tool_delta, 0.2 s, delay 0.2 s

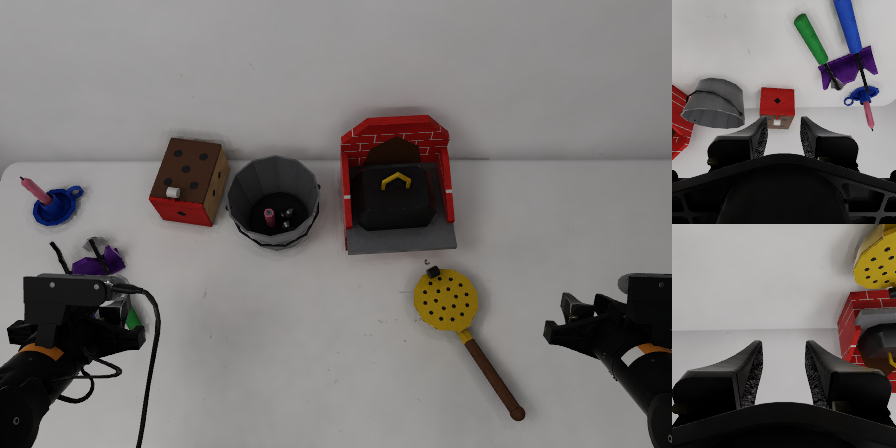R 306 601 182, 2 71 70, -100 0 3, 34. L -287 599 182, 4 71 70, -100 0 5, 34. Camera 776, 0 90 44, 100 0 0

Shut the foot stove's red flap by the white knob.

done
